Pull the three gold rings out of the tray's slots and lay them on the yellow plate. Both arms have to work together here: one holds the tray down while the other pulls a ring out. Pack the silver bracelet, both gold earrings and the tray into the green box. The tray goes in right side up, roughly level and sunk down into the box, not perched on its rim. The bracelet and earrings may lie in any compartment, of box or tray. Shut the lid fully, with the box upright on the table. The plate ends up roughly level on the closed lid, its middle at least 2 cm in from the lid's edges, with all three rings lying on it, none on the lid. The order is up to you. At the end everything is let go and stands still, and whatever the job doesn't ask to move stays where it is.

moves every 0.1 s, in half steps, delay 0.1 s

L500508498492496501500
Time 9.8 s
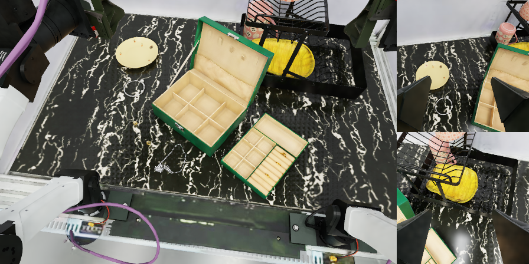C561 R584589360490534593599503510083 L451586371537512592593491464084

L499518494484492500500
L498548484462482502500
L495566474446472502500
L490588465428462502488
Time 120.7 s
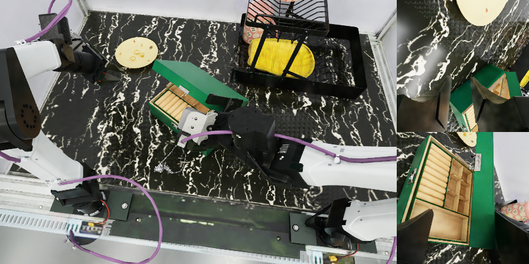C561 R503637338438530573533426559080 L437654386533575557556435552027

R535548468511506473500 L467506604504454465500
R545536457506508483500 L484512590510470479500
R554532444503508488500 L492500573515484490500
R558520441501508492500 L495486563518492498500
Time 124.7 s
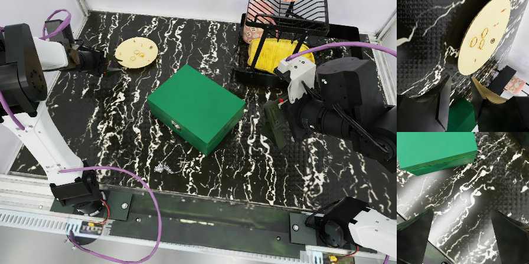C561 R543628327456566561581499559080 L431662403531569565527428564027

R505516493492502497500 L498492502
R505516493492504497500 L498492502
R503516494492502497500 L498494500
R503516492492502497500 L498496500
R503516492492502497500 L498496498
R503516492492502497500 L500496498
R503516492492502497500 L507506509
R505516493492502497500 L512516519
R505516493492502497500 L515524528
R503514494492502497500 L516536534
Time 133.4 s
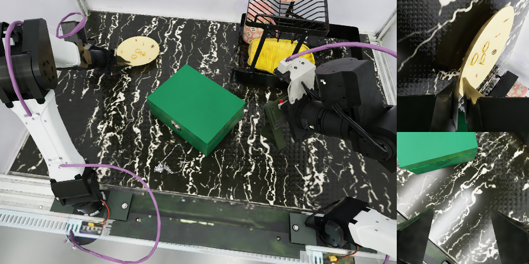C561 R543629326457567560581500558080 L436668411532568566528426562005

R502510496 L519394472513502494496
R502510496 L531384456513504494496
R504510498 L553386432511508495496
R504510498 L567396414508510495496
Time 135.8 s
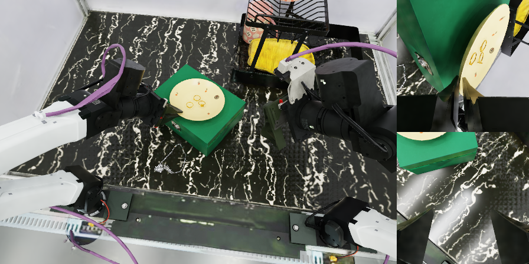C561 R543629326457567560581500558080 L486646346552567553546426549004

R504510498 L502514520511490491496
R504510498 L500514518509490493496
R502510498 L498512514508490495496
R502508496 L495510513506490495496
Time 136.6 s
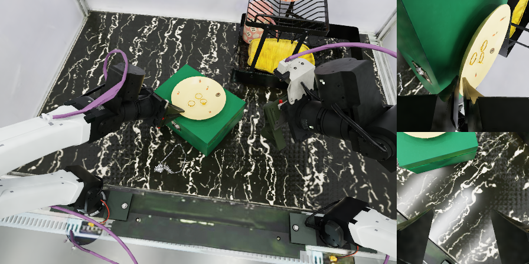C561 R543629326457568560581500558080 L487647348554564555544423546004

R502506498 L493508509504490498496
R502506498 L493508509504492498496
R502506498 L493508509504492498496
R502506498 L493508509504490498496
R502506498 L495508509504492498496
R502506498 L495508509504492498496
R502506498 L493508509504490498496
R502506498 L493508509504492498496
R502506498 L493508509504492498496
R502506498 L493508509504492498496
R502506498 L493508509504492498496
R502506498 L493508507504492498496
R502506498 L493506507502492498496
R502506498 L495506507502492498496
R502506500 L493506507502492498496
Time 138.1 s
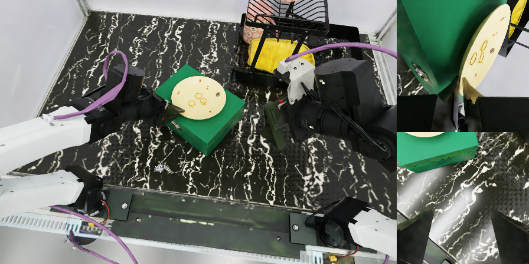C561 R543629326457568560581500558080 L487647348554563556543422546004

R500504500 L494506505502492498496
R500504500 L493506507502492498496
R500504498 L492506505500492500496
L493506507500492500496
L492506505500492500496
L493504507502492500514
L493502509500492500505
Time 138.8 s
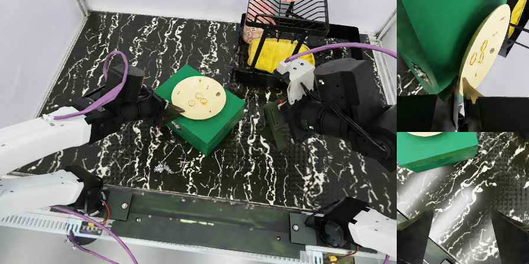C561 R543629326457568559581500558080 L487647348554563556543422546004

L495500509500492500514
L497498508500494498506
L497496508502494498508
L497494508502494498500
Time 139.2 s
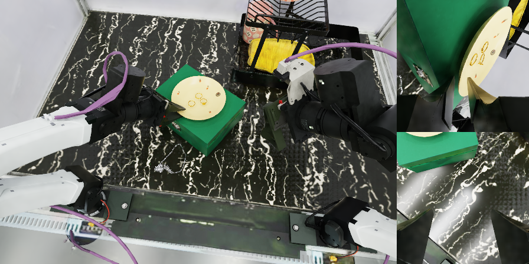C561 R543629326457568559581500558080 L487648349553563556543423547018

L492488501
L487482493
L478472486
L475464479
L469460473502496498510
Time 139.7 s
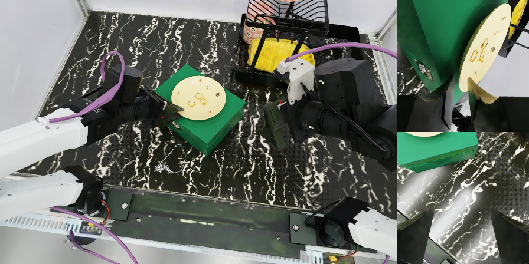C561 R543629326457568559581500558080 L485646346553563557543422546018

L464460470502496500510
L469466477500496500519
L478470482500496500512
L487478493500498500509
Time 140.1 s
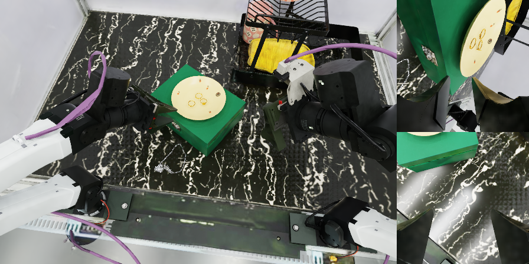C561 R543630326458568559581500558080 L481641342553562558542422546039

L494482501
L496482504
L501478508506498497500
L501474510508500495500
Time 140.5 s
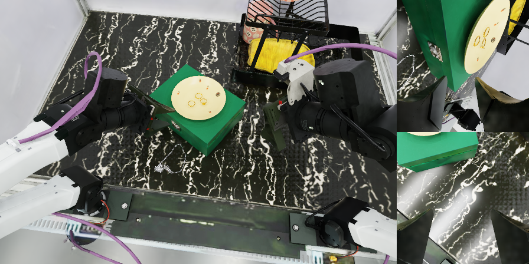C561 R543630326458568559581500558080 L480642340551565556543424548039

L501474510508498495500
L501474510508500495500
L503474510508500495500
L503474510508500495500
L503474510508498495500
L503474510508498495500
L503474510508498495500
L503474510508498495500
L503474510508498495500
L503476510508498495500
L503482508506500495500
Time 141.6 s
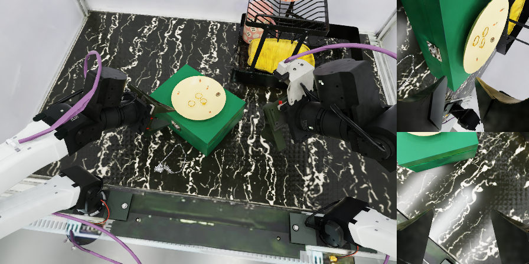C561 R543630326458568559581500558080 L480641341552564557543423548039

L501488506
L501492506
L501492506
L502492504
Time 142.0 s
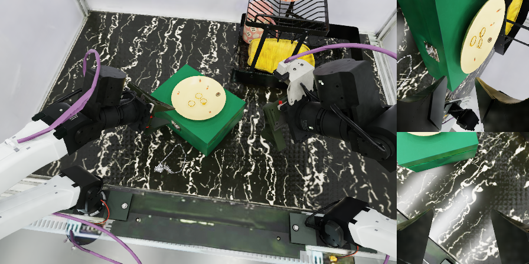C561 R543630326458568559581500558080 L480641341552564557542423548039

L502492504
L502492504
L502492504
L502492504
L502492504
L502492504
L502492504
L502494504
L500496502
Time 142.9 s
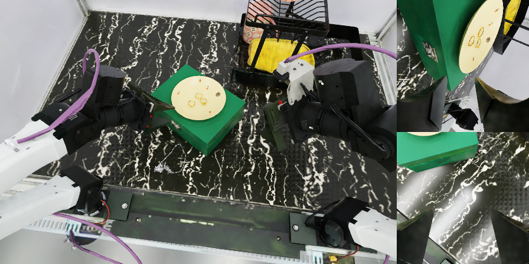C561 R543630326458568559581500558080 L480640342552563558541422547039

hold
hold
hold
hold
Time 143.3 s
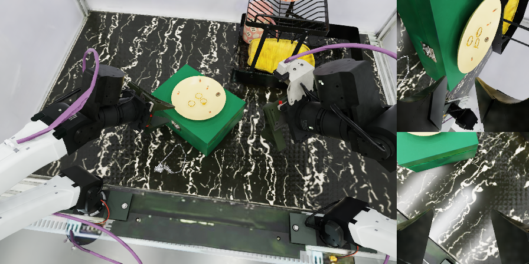C561 R543630326458568559581500558080 L480640342553562558541422547039

hold
hold
hold
hold
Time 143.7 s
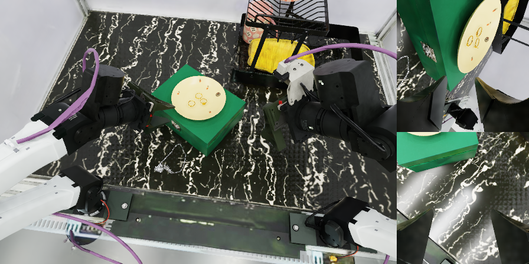C561 R543630326458568559581500558080 L480640342553562558541422546039

done
